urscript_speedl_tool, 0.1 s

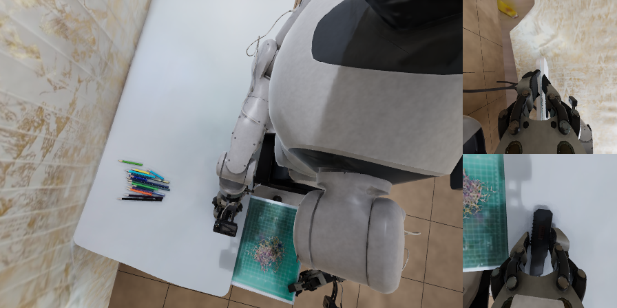R -23 826 -89, -15 77 -62, -97 2 25, 40. L 204 838 -332, -91 12 -41, -14 -99 4, 2. Camera 851, 0 99 15, 100 0 0

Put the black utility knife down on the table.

speedl(in_tool([0.011, -0.119, 0.008, 0.49, 0.03, -0.59]), a=5) # right
rq_move(184) # right
speedl(in_tool([0.000, 0.000, 0.000, 0.00, 0.00, 0.00]), a=5) # left
rq_move(255) # left
